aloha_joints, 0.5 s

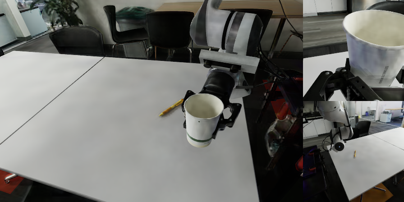R joints -55 58 45 -136 79 145 3, 445 187 106, 27 91 -31, 96 -29 -1, 68. Camera 460 494 427, 25 -75 -61, -96 -26 -7
[-0.964, 1.009, 0.793, -2.366, 1.374, 2.536, 0.048, 0.77]

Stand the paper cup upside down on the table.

[-1.172, 0.872, 0.809, -2.368, 1.150, 2.401, -0.316, 0.76]
